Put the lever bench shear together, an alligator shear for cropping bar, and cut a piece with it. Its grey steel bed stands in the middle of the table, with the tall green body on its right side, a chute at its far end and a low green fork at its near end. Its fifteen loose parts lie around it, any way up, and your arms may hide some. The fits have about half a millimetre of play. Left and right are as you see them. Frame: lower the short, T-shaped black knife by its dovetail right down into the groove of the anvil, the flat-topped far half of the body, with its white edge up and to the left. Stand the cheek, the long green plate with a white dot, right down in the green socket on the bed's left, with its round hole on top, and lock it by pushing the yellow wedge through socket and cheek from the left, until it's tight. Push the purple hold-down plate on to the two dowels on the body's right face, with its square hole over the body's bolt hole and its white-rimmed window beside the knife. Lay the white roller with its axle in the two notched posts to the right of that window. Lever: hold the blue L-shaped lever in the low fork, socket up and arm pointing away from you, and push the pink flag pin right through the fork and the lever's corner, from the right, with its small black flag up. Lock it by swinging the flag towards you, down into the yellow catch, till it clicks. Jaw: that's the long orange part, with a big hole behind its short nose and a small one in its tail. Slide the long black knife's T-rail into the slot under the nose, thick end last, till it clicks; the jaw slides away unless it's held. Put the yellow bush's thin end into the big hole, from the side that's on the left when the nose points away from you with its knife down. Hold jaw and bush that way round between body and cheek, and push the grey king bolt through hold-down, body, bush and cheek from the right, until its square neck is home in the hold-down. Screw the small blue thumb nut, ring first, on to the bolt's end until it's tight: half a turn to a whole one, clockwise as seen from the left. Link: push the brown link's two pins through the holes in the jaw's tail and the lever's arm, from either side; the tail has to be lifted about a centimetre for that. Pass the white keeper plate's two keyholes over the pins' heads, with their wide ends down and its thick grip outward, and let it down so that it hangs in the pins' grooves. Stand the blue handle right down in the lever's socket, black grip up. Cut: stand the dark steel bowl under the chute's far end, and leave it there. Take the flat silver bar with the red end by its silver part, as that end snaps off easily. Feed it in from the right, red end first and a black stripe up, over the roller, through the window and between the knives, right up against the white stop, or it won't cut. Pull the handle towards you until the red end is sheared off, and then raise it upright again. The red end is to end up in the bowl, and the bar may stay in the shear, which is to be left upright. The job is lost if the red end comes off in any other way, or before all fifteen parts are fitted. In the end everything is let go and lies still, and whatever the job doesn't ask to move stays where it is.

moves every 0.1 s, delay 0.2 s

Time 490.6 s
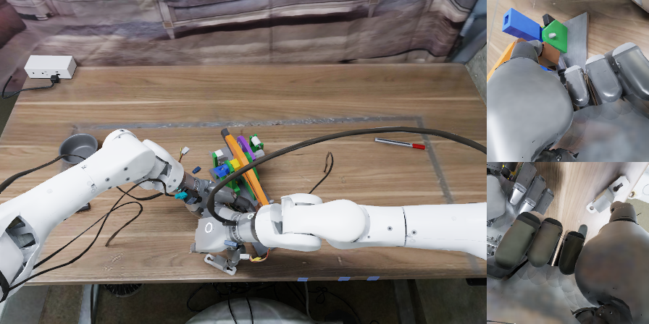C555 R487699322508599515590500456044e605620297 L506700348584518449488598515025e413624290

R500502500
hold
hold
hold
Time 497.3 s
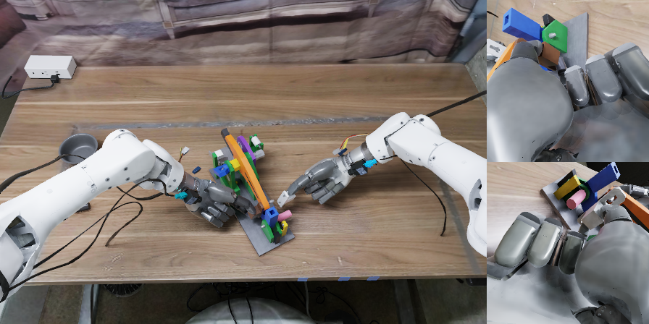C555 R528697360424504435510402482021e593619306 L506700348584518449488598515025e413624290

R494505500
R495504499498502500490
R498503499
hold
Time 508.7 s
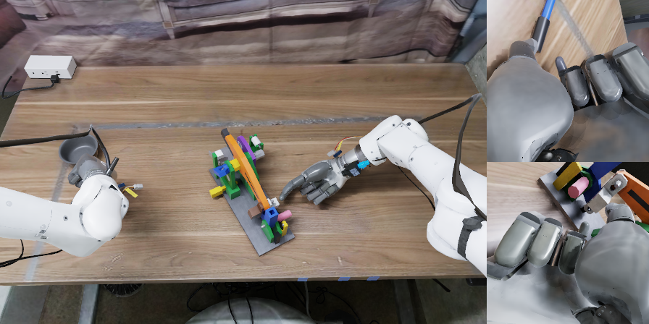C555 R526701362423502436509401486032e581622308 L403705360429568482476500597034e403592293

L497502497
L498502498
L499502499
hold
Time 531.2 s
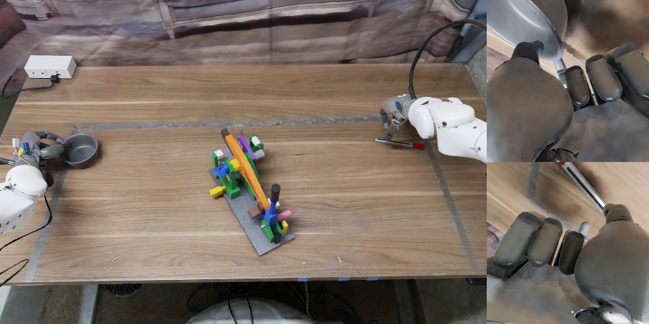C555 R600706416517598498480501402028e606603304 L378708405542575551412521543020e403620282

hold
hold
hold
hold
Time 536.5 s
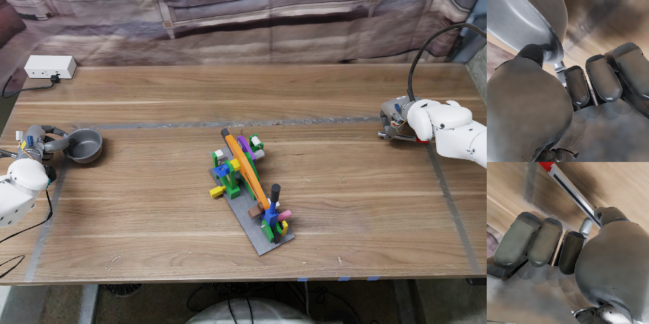C555 R601708417517598498480502402007e604606305 L385703405545575548415520548000e399615281

L538499504500508500500
L538500504500508500500
L539500503499508500500
L538500503499508500500
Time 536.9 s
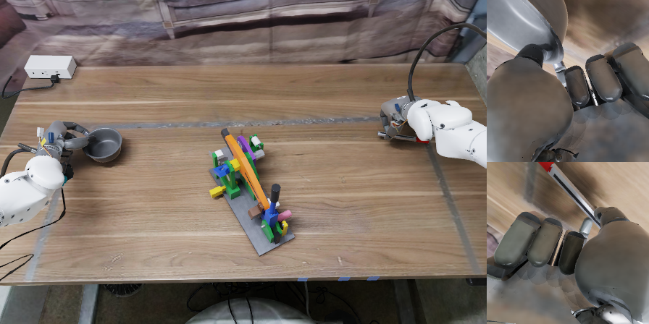C555 R601708417517598498480502402007e604606305 L397702407549575544419520556000e399615282

L538499504500508500500
L538499504500508500500
L538500503500507500500
L538499503500507500500
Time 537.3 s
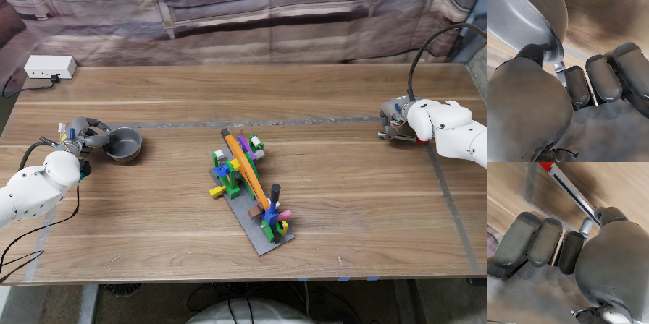C555 R601708417517598498480502402007e604606305 L411702409553576538426520564000e401614284

L539500503500508500500
L538499504500508500500
L537499504500508500500
L537499504500508500500
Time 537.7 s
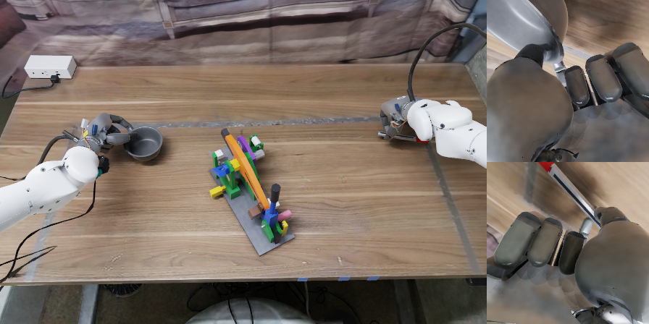C555 R601708417517598498480502402007e604606305 L428703411557576531434520572000e404615288

L536499503500507500500
L536499503500507500500
L535499504500507500500
L533499504500507500500e512507506
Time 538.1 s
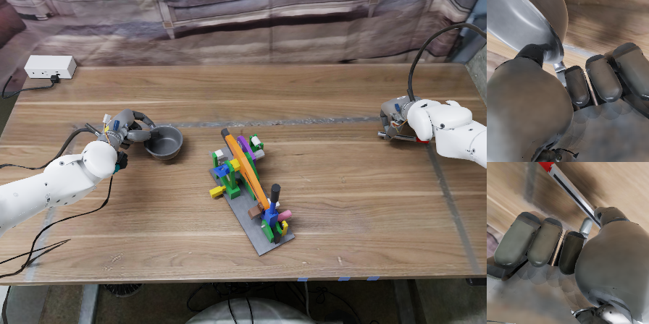C555 R601708417517598498480502402007e604606305 L442702412559577524442520579000e408615291

L522499503500505500500e508506503
L516504502
L514509501500502500500
L515510500
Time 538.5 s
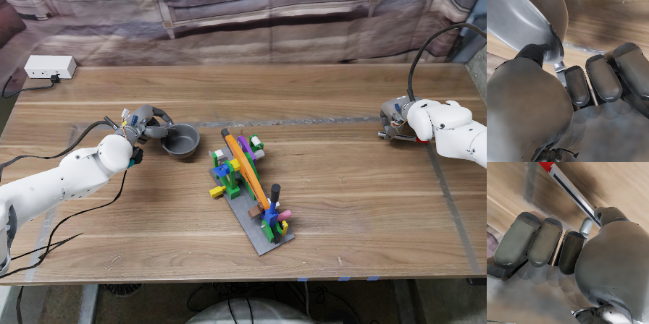C555 R601708417517598498480502402007e604606305 L453702414561577519449520584000e412617294

L511508500500502499500
L509506500
L508506500500501500500
L508505500
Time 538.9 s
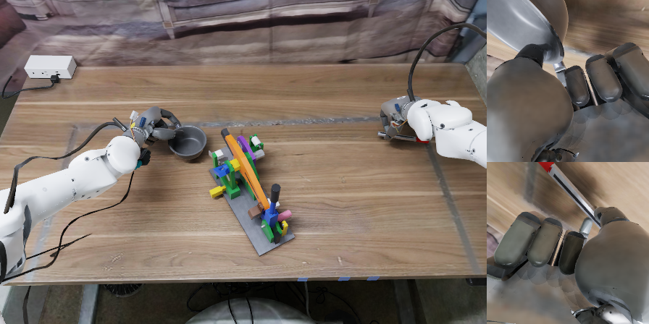C555 R601708417517598498480502402007e604606305 L457704414562577518451520585000e416619295

L508505499499501500500
L508505499499502500500
L506504500
L503503500
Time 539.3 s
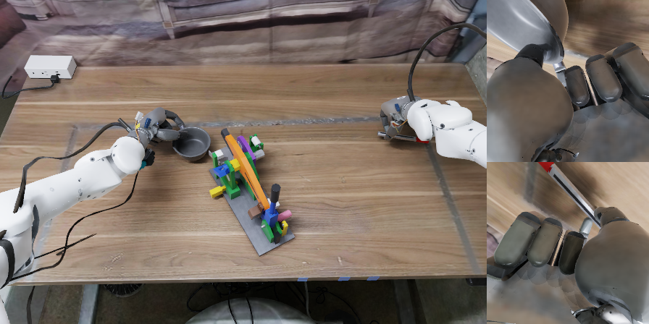C555 R601708417517598498480502402007e604606305 L460706415562577516452520586000e418621296

L502502499
L502502499
L502501499
L502501499
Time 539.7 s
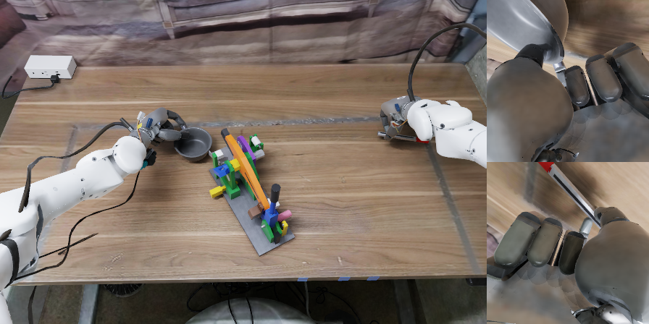C555 R601708417517598498480502402007e604606305 L461707415562577516453520586000e419621296

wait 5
L500503500500500498500
L499506500499500497500
L497509500498500497500
L496508501498499497500
L497504501
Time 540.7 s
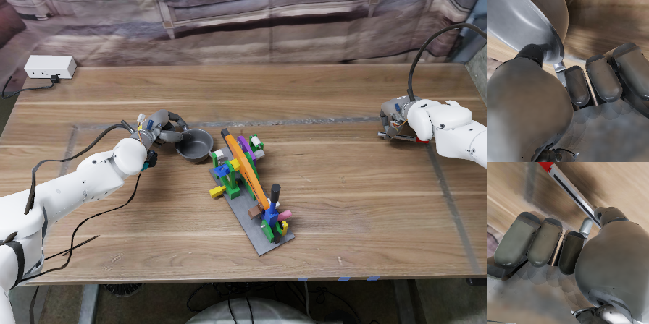C555 R601708417517598498480502402007e604606305 L462708415564575515454522586000e421623296

L498503500
L498503499
L498503499
L498503499
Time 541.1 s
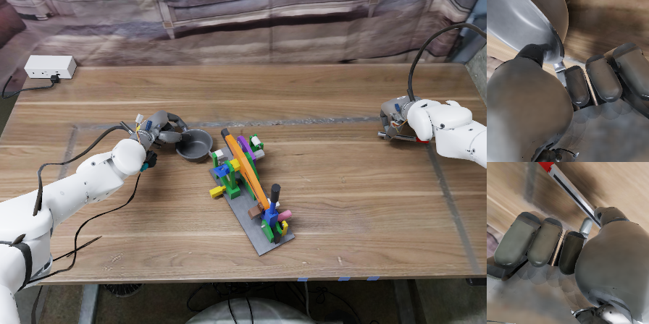C555 R601708417517598498480502402007e604606305 L462709415566574515454524586000e423624296

L498503499
L498502499
L500500500
hold
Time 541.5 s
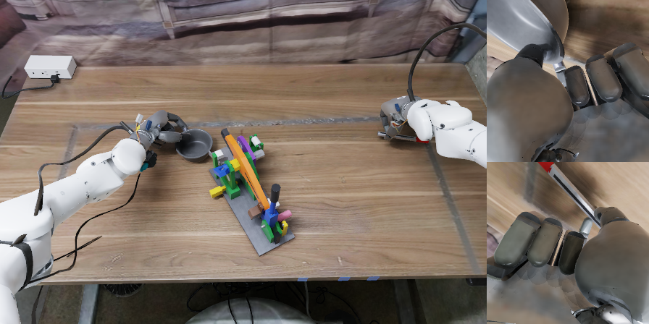C555 R601708417517598498480502402007e604606305 L462709415566574515454524586000e423625296

L500499500
hold
hold
L500498500501500500514
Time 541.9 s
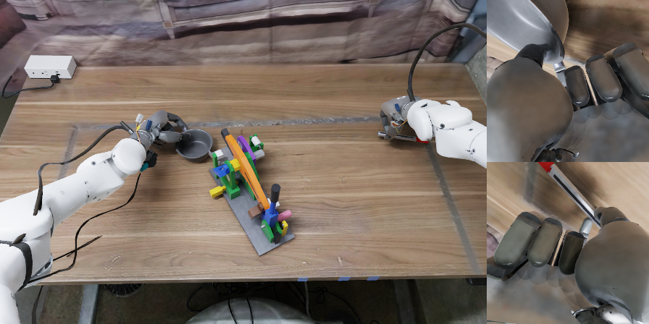C555 R601708417517598498480502402007e604606305 L462709415566574515454524585000e423624296

L500497500501500500507
L503498500
L506497501
L508496501
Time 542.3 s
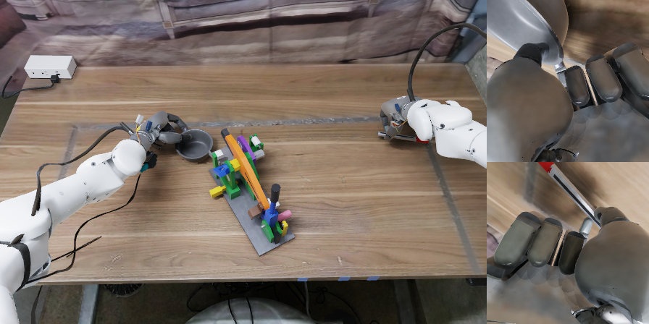C555 R601708417517598498480502402007e604606305 L462709415566574515454524585006e422624296

L510496501
L509496501
L510496501
L510496501
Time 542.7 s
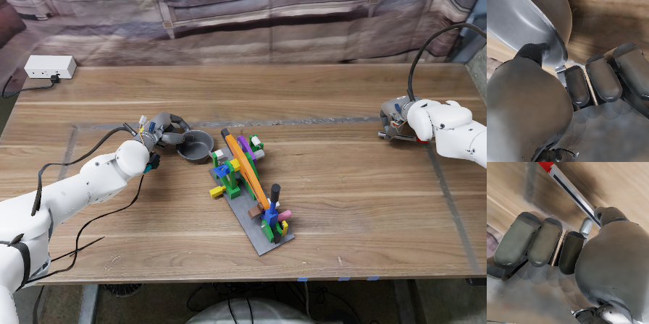C555 R601708417517598498480502402007e604606305 L464710414565574515453524585005e422624296

L510495501
L510495501
L510495502
L510496502
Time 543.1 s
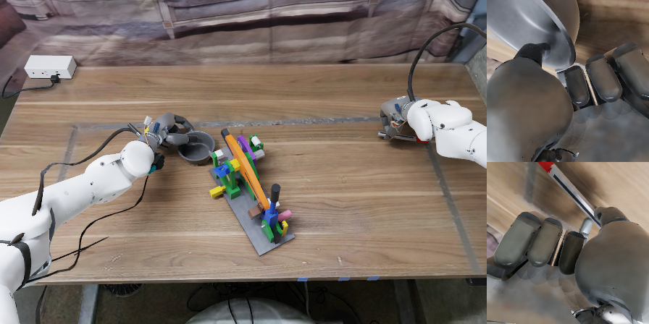C555 R601708417517598498480502402007e604606305 L467710414565574515454524585005e422624296

L510496501
L510496501
L510496501
L510496501
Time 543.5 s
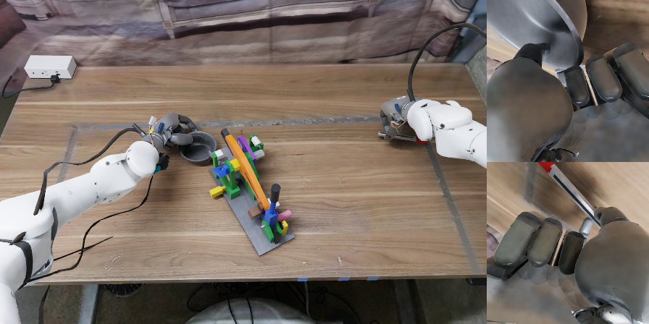C555 R601708417517598498480502402007e604606305 L469710414565574515453524585005e423624297

L510496500
L510497500
L511497500
L511497500
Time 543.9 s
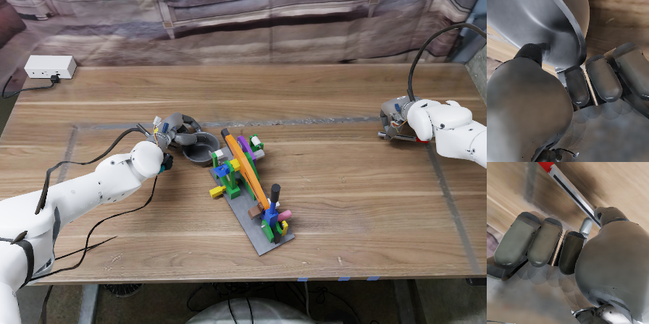C555 R601708417517598498480502402007e604606305 L472709414565574515453524585005e424624297

L510497500
L507497501
L504497501
L502497501
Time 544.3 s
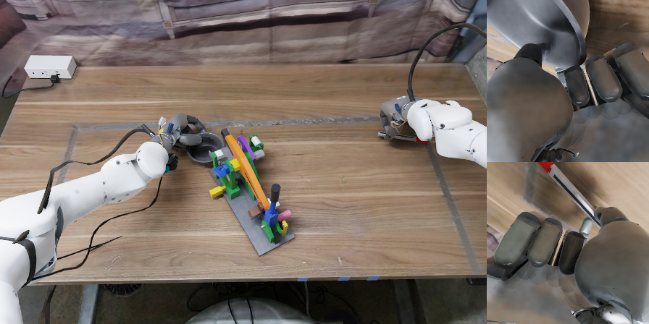C555 R601708417517598498480502402007e604606305 L475709413565574515454524585005e424624297

L502497501
L501497502
L501497502
L501497502
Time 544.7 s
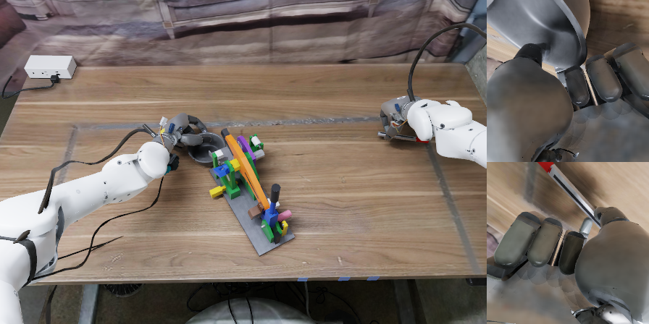C555 R601708417517598498480502402007e604606305 L476709413566574515454524585005e424624298

L501497501
L501498501
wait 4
L500500500500500500496
hold
hold
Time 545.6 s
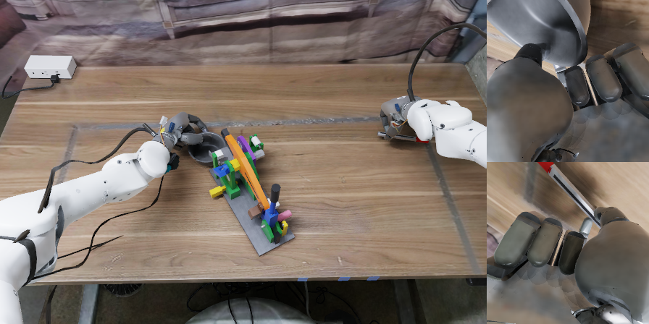C555 R601708417517598498480502402007e604606305 L476709414566574515454524585005e424624298

hold
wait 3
L502500501
L505500503
L506500504
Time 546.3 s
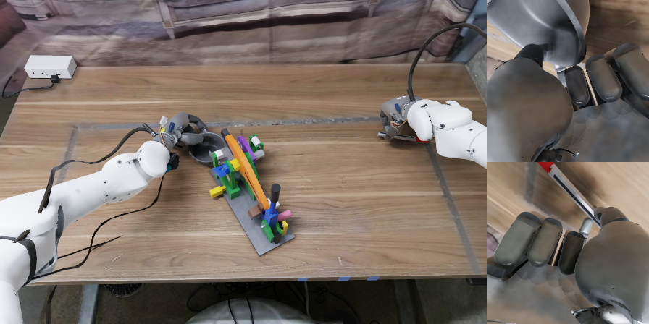C555 R601708417517598498480502402007e604606305 L476709414566574515454524585001e425624298

L506500504
L503500502
hold
hold
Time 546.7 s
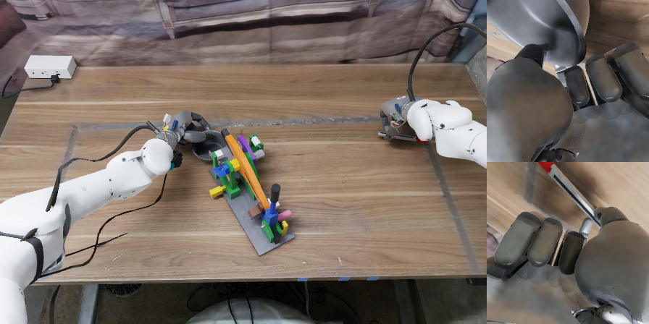C555 R601708417517598498480502402007e604606305 L478708415566574515454523586001e427624299

hold
R490489497500502504495 L502501500
R481477493499504509495 L503501500
R474470494499504512495 L504502500
R479478498500502508495 L502502499
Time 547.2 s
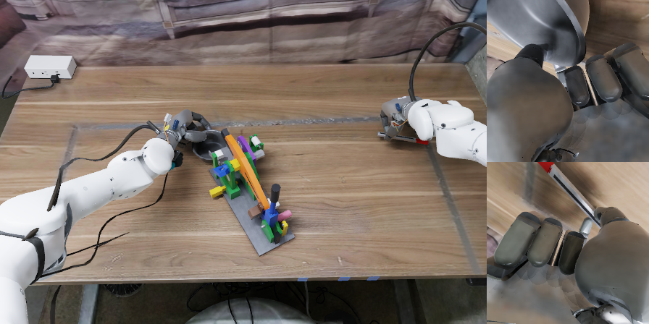C555 R600706415514599497478500402007e606604304 L479708416566574515454523586001e427624299

R479480497500502508495 L502502499
R476478493499504511495 L503501500
R474472493500505512495 L503501500
R481481497500502507495 L502501500
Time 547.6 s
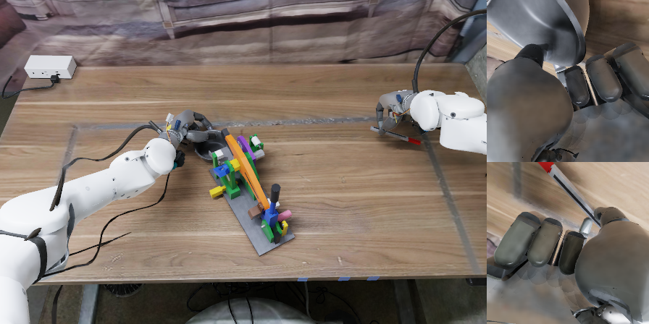C555 R592698412500600495473495404007e611599301 L480708416566574515454523586001e428624299

R480482496500502508495 L500501500500500500534
R476479493499504511495 L499500500500500500534
R474475493499504512495 L499500499500500500519
R471474493500504512496 L497495499
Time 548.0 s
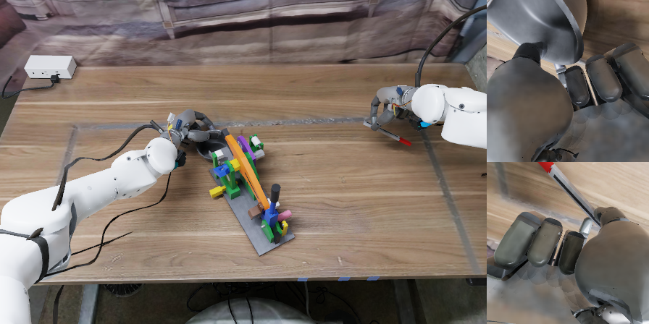C555 R584690409486599493469489406007e616595298 L480708416566574515454523586021e428624299

R471474492500504513496 L495491499
R472476492500504512496 L494489500
R469472492499505514496 L490479499
R463469489499506517496 L484470498
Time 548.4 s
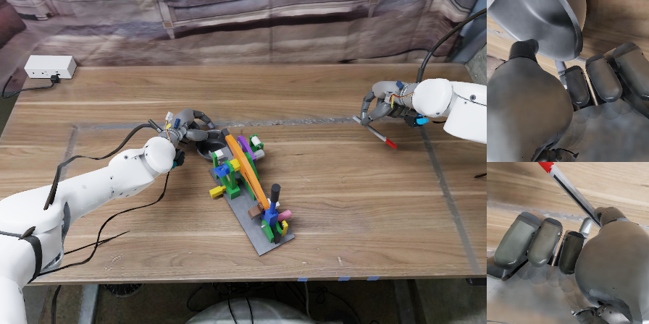C555 R574681405469595493465481408007e620593294 L479706415566574515454524586032e425622299

R460467489500507518496 L478464489498502493494
R460470488499507518496 L477465478495503486494
R460473486499506518496 L478469473494503483500
R461475486499506517496 L483468473494503483500
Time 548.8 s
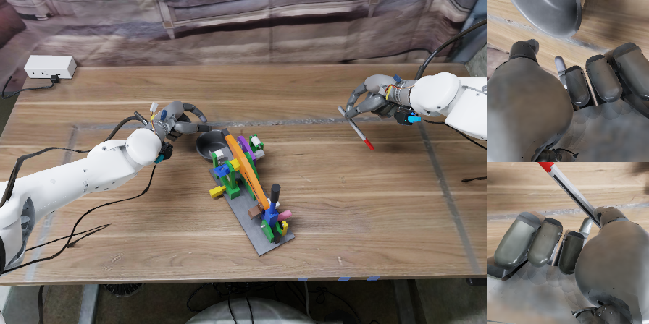C555 R560669400446584495461470413007e623591290 L473696411571569512457529586029e414616295

R464479487499506516496 L489471475494503485500
R466481488499505515496 L492475477494503486500
R475487491499504511496 L496480483496502489500
R474487491499504511496 L498481482496502489500
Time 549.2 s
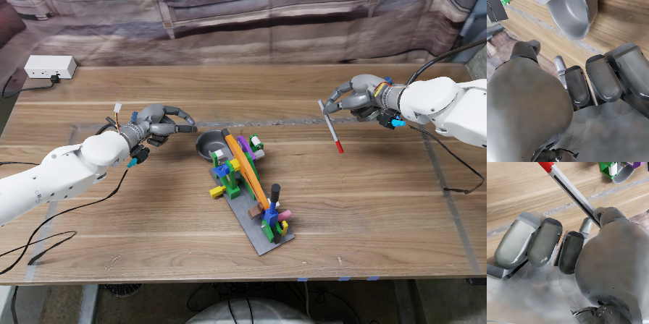C555 R545659395427568499462458418007e625591287 L468684401586551503470545584028e402611286

R471486490499505514496 L501479478495502487500
R475489490499503512496 L501483482496502490500
R475491490499504511496 L504483482496502490500
R471488490499506514496 L508478478495503487500
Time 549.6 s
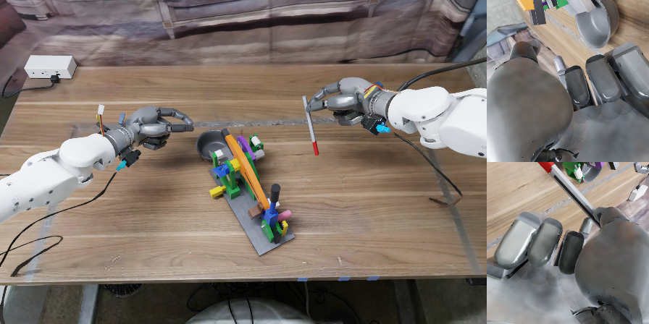C555 R535653390416554502465449421007e626592285 L468675393593536499481554582028e396609281

R474491489499503511496 L506483482496502490500
R476493489499503511496 L508484482495502490500
R472490490499506514496 L513479479494503487500
R474493489499504511496 L512483482496503490500
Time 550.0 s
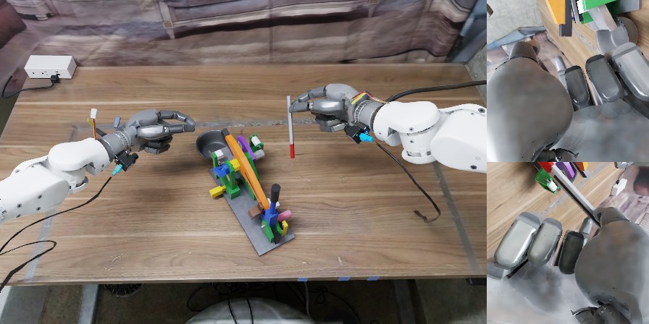C555 R525649387409540507469442425007e626595285 L471667386598520494492561579028e393608277

R474496488498503511496 L514484483496502491500
R474494490498505513496 L517481481495502489500
R473495489499504512496 L518482480496503489500
R478498490499503509496 L517488485497502492500
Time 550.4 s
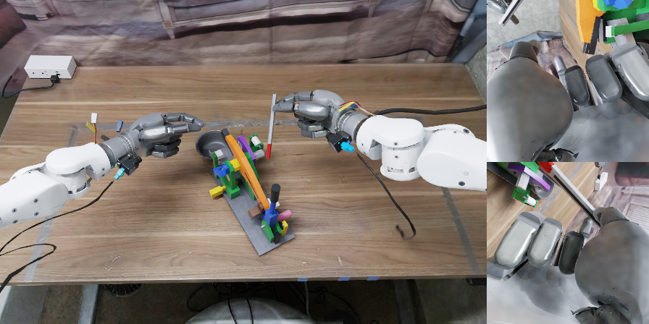C555 R516645383404524514474435428007e626598285 L476659380599503490505566575028e392607274

R484500492499502507496 L516493490498501496500
R487501494499502506496 L515495493499500497500
R489501495499502505496 L512495494499500497500
R490501495499501504496 L510497494
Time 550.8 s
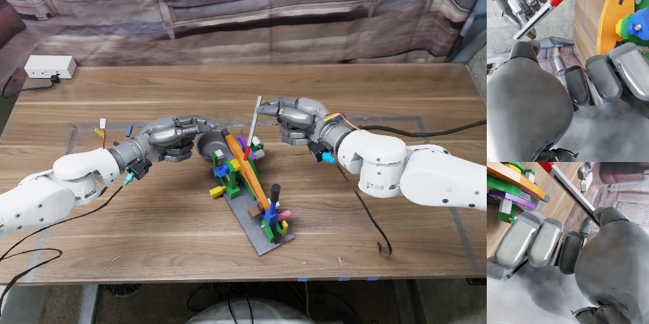C555 R508644380402512518479432430007e624602286 L483655375599493488513568572028e391608272

R492501496499501503496 L509497496499501498500
R494501497499501503496 L508497497
R494501497499501503496 L507498496
R494501497 L507498496499500499500e500505498
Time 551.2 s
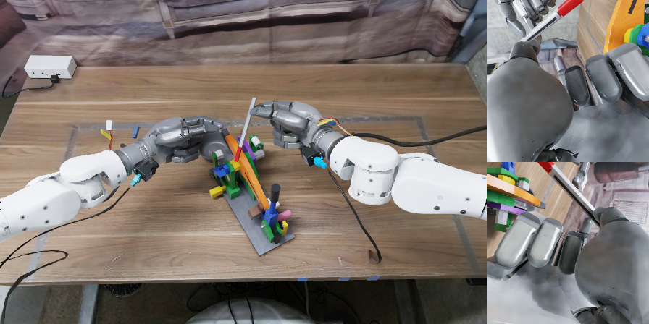C555 R505643379402507520481430431007e623604287 L487653374599490488516568572028e391608273

R493501497499500503496 L507498496499501498500e500505498
R495500498 L504499498
R498502498 L501500499
hold
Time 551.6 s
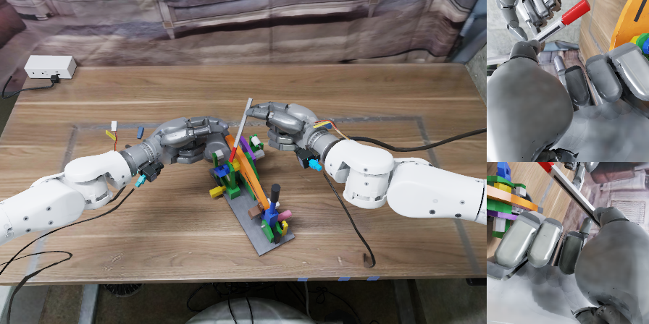C555 R503643378402505521482429432007e622605288 L489652373599488488517568571028e391609272

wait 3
L507500498498499499500
L513499496497499498500
L513499494
L511500495
